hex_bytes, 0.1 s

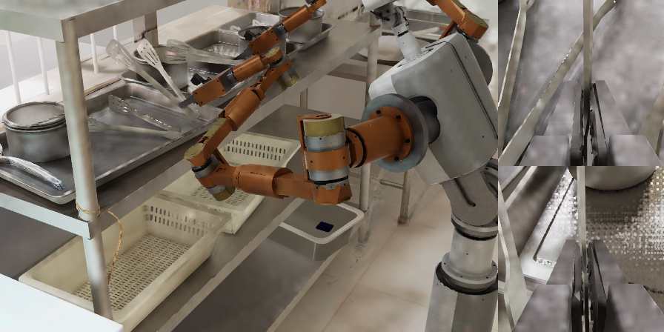R -29 652 1961, -80 59 10, 21 11 97, 2. L -172 697 1717, -83 53 16, 26 12 96, 2. Base. Camera 771, 0 46 89, 100 0 0

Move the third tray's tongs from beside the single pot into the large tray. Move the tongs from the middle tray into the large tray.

800800800800800800FFF78680286280579D7FEFFF800800800
